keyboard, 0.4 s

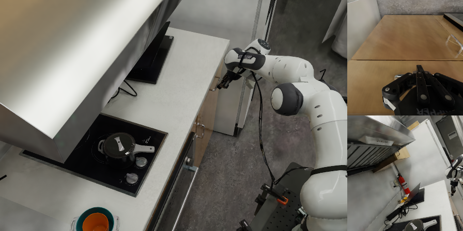R 233 1167 1203, -44 88 16, -35 -1 -94, 0. Camera 1243, 0 76 65, 100 0 0

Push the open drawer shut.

> x1
